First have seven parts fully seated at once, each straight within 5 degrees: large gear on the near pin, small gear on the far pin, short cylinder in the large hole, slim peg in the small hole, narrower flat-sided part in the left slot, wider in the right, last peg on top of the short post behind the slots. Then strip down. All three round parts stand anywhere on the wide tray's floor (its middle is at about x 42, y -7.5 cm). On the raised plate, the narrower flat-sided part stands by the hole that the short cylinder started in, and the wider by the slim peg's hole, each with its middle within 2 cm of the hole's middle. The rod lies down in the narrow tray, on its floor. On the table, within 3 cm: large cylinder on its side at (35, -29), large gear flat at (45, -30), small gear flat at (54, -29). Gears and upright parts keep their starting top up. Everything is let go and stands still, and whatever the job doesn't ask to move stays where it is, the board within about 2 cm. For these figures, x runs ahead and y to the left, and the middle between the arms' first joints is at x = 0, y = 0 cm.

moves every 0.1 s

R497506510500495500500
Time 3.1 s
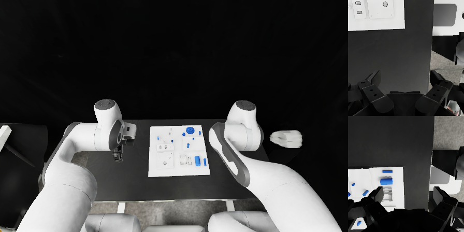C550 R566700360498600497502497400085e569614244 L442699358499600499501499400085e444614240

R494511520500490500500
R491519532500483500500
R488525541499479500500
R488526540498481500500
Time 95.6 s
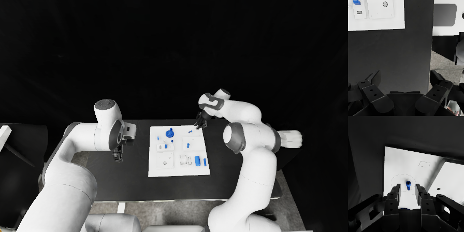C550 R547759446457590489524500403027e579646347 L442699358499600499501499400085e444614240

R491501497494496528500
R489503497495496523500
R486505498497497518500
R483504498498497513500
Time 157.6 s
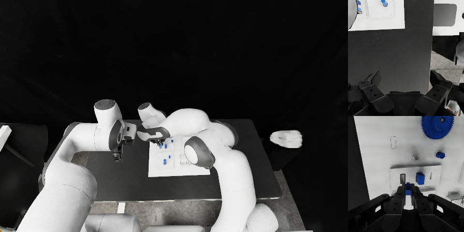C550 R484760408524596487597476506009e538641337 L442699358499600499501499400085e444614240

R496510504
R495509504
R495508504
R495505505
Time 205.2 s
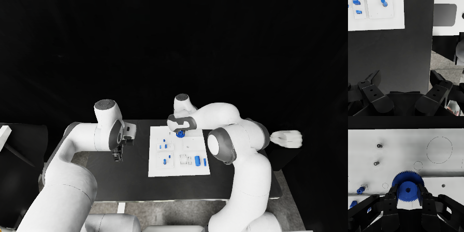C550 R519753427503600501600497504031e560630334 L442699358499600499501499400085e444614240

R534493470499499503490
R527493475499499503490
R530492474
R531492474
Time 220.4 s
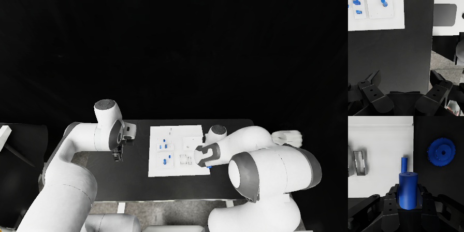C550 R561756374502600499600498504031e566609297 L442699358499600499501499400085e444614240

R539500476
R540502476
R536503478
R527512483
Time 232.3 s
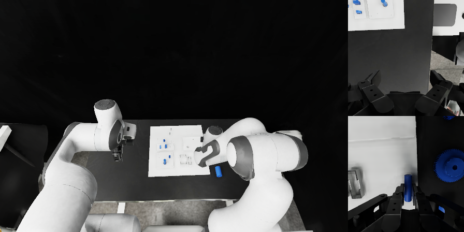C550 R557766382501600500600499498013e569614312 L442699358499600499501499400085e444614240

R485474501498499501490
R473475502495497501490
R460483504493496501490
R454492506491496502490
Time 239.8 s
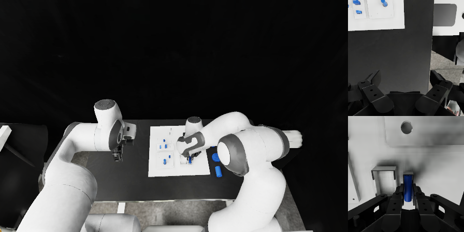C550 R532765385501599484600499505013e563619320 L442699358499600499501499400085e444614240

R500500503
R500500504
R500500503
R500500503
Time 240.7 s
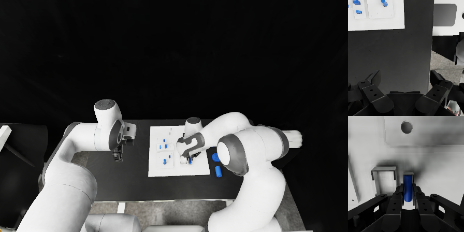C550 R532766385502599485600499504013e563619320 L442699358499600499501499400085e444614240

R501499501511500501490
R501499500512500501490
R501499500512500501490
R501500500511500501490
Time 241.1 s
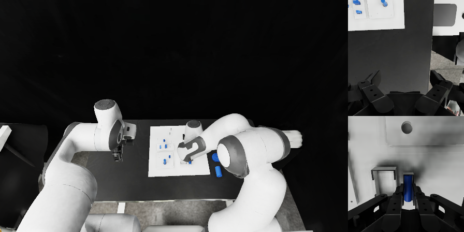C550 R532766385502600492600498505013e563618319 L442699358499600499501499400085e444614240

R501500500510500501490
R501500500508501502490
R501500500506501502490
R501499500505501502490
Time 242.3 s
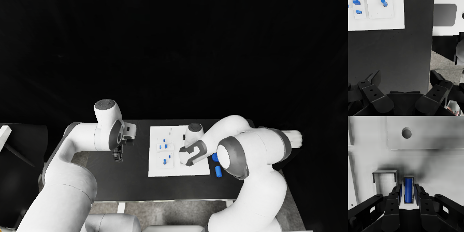C550 R532766386501600500600499504023e562617317 L442699358499600499501499400085e444614240

R502500494
R501499495
R500498497
R500497499
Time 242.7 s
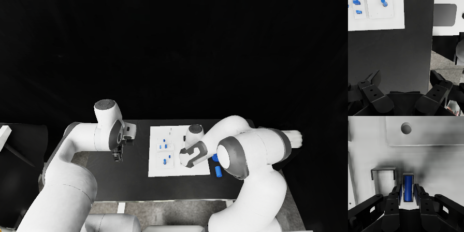C550 R532767384500600500600500504023e562617317 L442699358499600499501499400085e444614240

R501496500
R501496501
R502492500
R502488499
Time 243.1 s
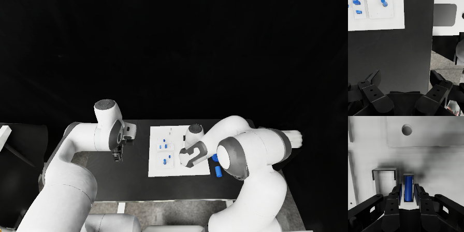C550 R532766385501600501600499504023e562617317 L442699358499600499501499400085e444614240

R502487497
R502487496
R501485494
R500484494
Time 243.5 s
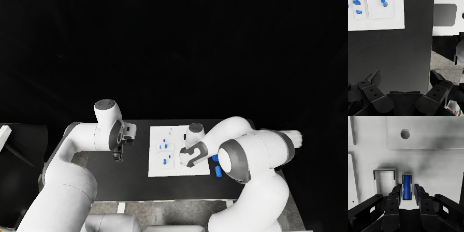C550 R533763386501600503600498504023e562615313 L442699358499600499501499400085e444614240

R491478500
R483473506497501501500
R471478514497501501500
R463485522497500501500
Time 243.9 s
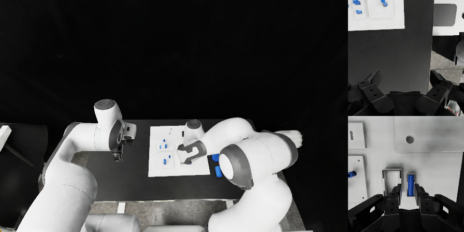C550 R529756387502600503600498505023e561613310 L442699358499600499501499400085e444614240

R456494527497501502500
R463501522496502502500
R461508524496502502500
R460512527495502502500
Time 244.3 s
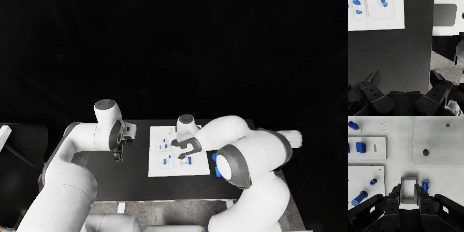C550 R519753393501600504600499506023e559614312 L442699358499600499501499400085e444614240

R456512531495502501500
R463512527496502501500
R461512529496502500500
R462512529496502500500
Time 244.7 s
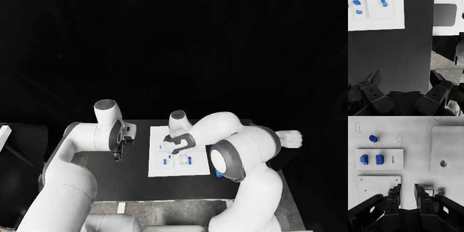C550 R509753399500600503600499506023e556618318 L442699358499600499501499400085e444614240

R462511530496502500500
R465511528496502500500
R470515525497502500500
R476519521497502500500
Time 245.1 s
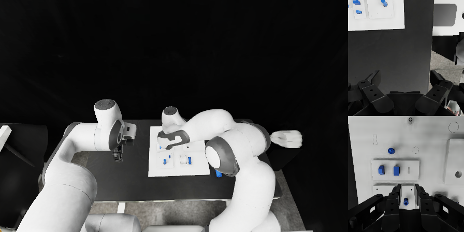C550 R499753405500600503600500506023e553622324 L442699358499600499501499400085e444614240

R481520517497502500500
R485520515496502499500
R488518513496502499500
R490516512497502499500
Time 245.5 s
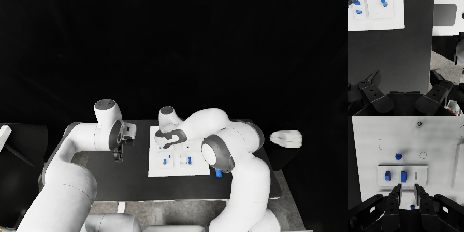C550 R495756407500600502600500506023e552626328 L442699358499600499501499400085e444614240

R492516510497502499500
R494517508497502499500
R495518506497502499500
R496517506497502499500
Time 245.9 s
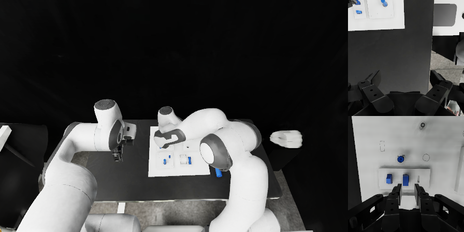C550 R494758408500600502600500506023e551627330 L442699358499600499501499400085e444614240

R496515506498502500500
R496512506
R496510506
R496509506
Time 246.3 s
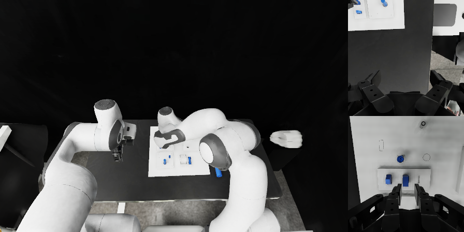C550 R494759408501600502600499506023e550628331 L442699358499600499501499400085e444614240

R496509506
R497509505
R497508504
R498505502
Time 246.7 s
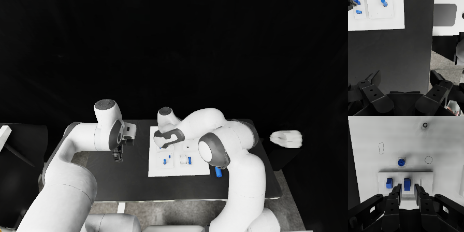C550 R493762410500600501600500505023e550630332 L442699358499600499501499400085e444614240

hold
R500498499
R501496498
R501496497
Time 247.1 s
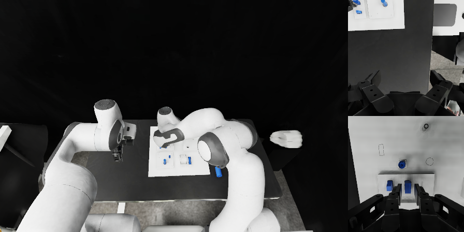C550 R493763410500600500600500504023e550631333 L442699358499600499501499400085e444614240

R501496497
R501497497
R501497497
R502497498
R502497498
R503497498
R502498498
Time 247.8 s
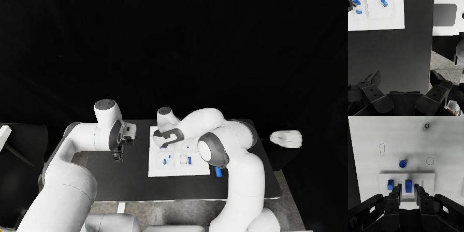C550 R493762410500600500600500504023e550631333 L442699358499600499501499400085e444614240

R502499498
R502500497
R502500497
R502500498
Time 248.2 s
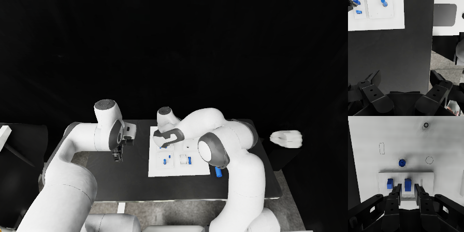C550 R493762410501600500600499504023e550630333 L442699358499600499501499400085e444614240

hold
hold
hold
hold
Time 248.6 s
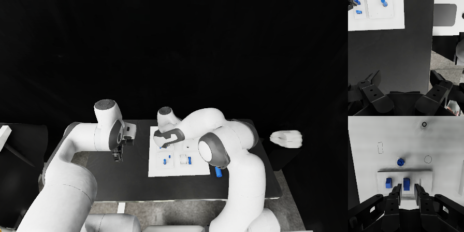C550 R494762409501600500600499504023e550630333 L442699358499600499501499400085e444614240

hold
R498501501
R498504501
R498507501
R499510501
R499510502
R498512503
R498513504
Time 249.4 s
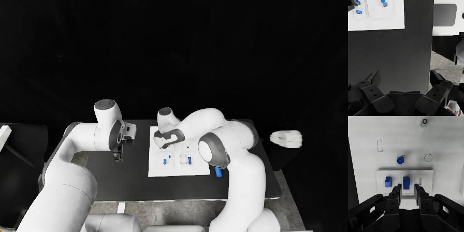C550 R494762409501600500600499504023e550630333 L442699358499600499501499400085e444614240

R498514505
R498515505
R498514506
R498512506
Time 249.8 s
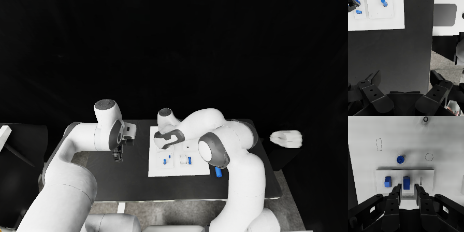C550 R494764408501600500600499505023e550631333 L442699358499600499501499400085e444614240

R498511506
R498510507
R498509507
R498509506
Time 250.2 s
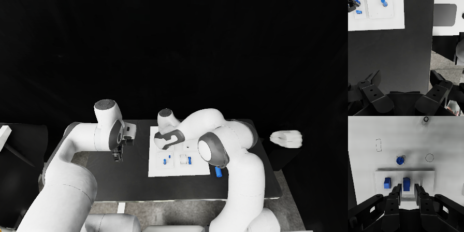C550 R494765408500600500600500504023e550631334 L442699358499600499501499400085e444614240

R498507505
R497504505
R497500504
R497498503
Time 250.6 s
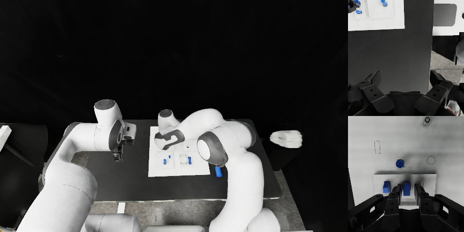C550 R493767410500600500600500504023e550633335 L442699358499600499501499400085e444614240

R498498501
hold
R501499498
R502499498
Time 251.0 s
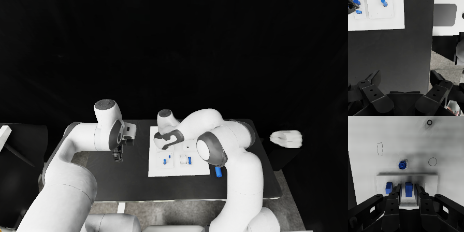C550 R493766410500600501600500504023e549633335 L442699358499600499501499400085e444614240

R502499498
R502499498
R502499498
R501499498
R501499498
hold
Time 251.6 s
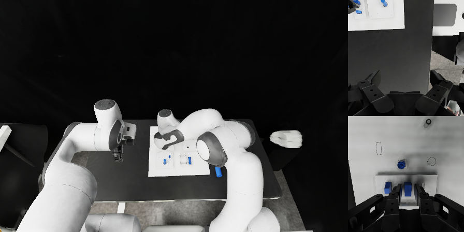C550 R493767410500600500600500504023e549633335 L442699358499600499501499400085e444614240

hold
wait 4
R500499499500500500477
R500499499500500500477
R500499499500500500478
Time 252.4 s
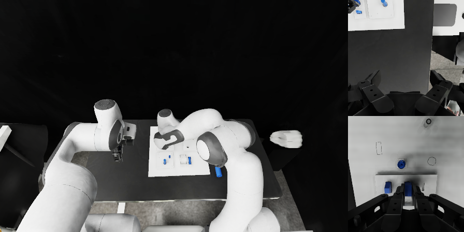C550 R493766410500600500600500504011e549633335 L442699358499600499501499400085e444614240

R501499500500500500489
R501499500500500500489
R501499500500500500489
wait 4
R501496499
R501493499
R501490498
R501487498
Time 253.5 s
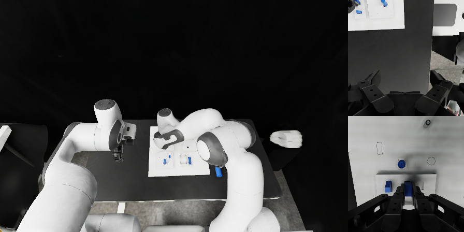C550 R493765410501600500600499505011e549632334 L442699358499600499501499400085e444614240

R501484498
R501482497
R501478497
R500476496
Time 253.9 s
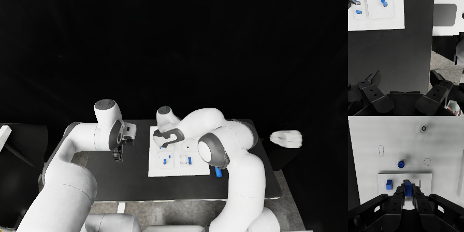C550 R493760411502600502600498505011e550630332 L442699358499600499501499400085e444614240

R511473498
R521471500
R535479503498500502490
R543487505498499503490
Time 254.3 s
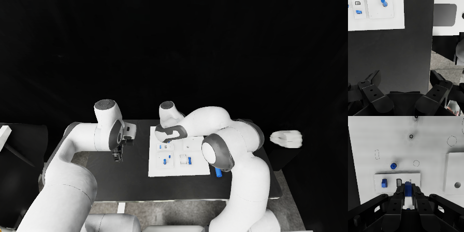C550 R498752413503600502600497503011e552626329 L442699358499600499501499400085e444614240

R547496506498498503490
R533501502498498503490
R532503503499498503490
R531502504499498503490
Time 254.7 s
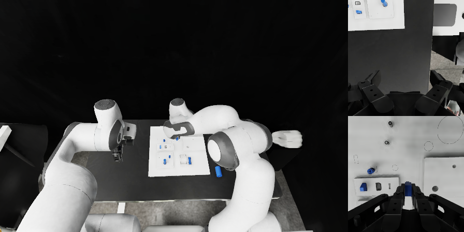C550 R511751416503600501600497503011e557625328 L442699358499600499501499400085e444614240

R536501507500498503490
R529500505500499503490
R532500507500499503490
R534500507500499503490
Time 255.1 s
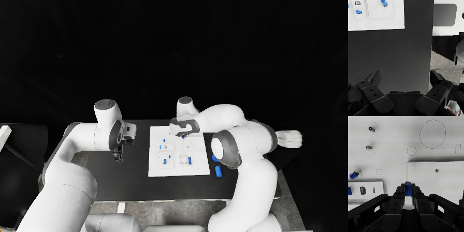C550 R523751420503600500600497503011e561624328 L442699358499600499501499400085e444614240

R539500509500498503490
R530500506500498503490
R527507506500498503490
R520513505501499503490
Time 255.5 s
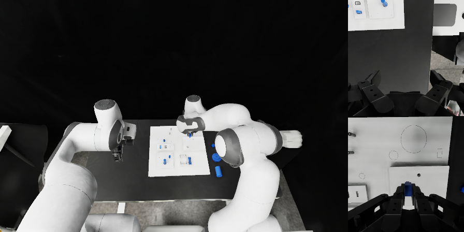C550 R534751423504600500600496503011e564624329 L442699358499600499501499400085e444614240

R517517505501499504490
R510517504501498504490
R504521504501498504490
R499523504501498504490
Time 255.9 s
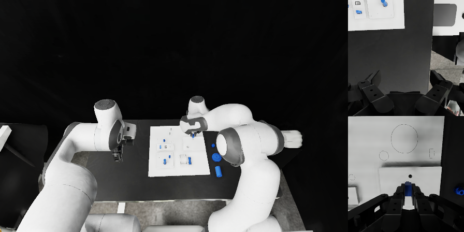C550 R539754423504600500600496503011e565625329 L442699358499600499501499400085e444614240

R496524505501498504490
R496523505501498504490
R496521505501498503490
R497518506501498503490
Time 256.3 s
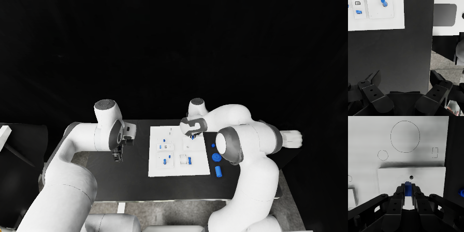C550 R539758422503600499600497503011e566626331 L442699358499600499501499400085e444614240

R497517506502498503490
R497515507502498502490
R497515507502498502490
R497515506501498502490
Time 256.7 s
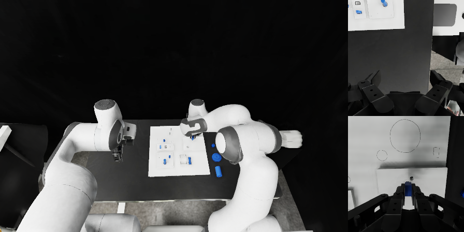C550 R539759422502600499600498503011e566627332 L442699358499600499501499400085e444614240

R497514506502498502490
R497514507502498502490
R497513507502498502490
R497512506502498502490
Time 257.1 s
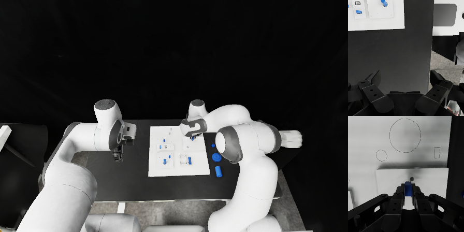C550 R539760422502600499600498503011e566628333 L442699358499600499501499400085e444614240

R497511506502498502490
R497511506502498502490
R497510505
R498507503
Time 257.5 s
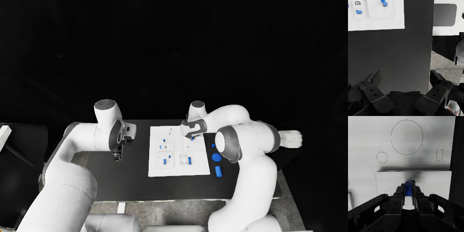C550 R538762423501600500600499504011e566629334 L442699358499600499501499400085e444614240

R499504503
R499501502
R499501502
R499501502
R499501502
R499501502
R499501501
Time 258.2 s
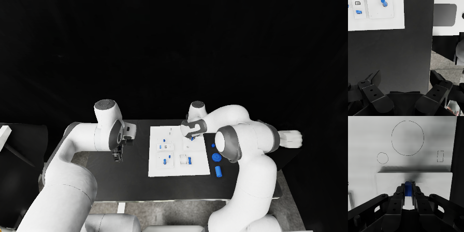C550 R538763424500600501600500504011e566629334 L442699358499600499501499400085e444614240

hold
hold
hold
R499501500499500500514
R499501500499500500513
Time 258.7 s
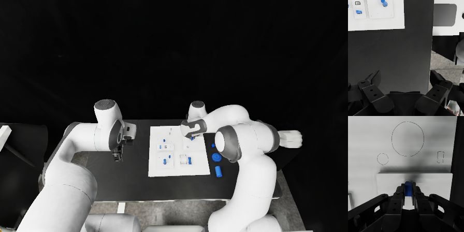C550 R538763424500600501600500504016e566629334 L442699358499600499501499400085e444614240

R499501500499500500513
R500500499499500500505
R501497499
R501494499
